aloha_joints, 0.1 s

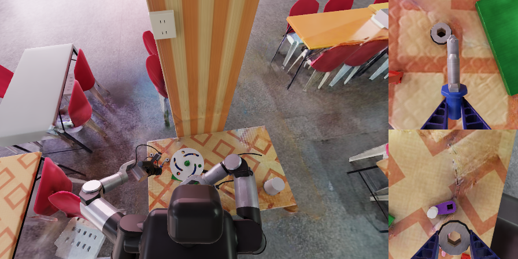R joints -91 -23 96 -120 -75 91 98, 184 -84 164, 8 -39 -92, -92 -38 8, 32. L joints -49 68 -75 -95 65 31 72, 398 238 76, 34 -29 -89, -53 -84 8, 16. Camera 37 -32 1314, 48 2 -88, 0 -100 -2
[-0.850, 1.194, -1.308, -1.661, 1.131, 0.538, 1.260, 0.15, -1.585, -0.406, 1.674, -2.086, -1.317, 1.581, 1.704, 0.31]

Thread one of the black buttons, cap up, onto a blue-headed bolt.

[-0.812, 1.207, -1.295, -1.689, 1.067, 0.485, 1.225, 0.00, -1.635, -0.416, 1.657, -2.104, -1.347, 1.560, 1.661, 0.00]
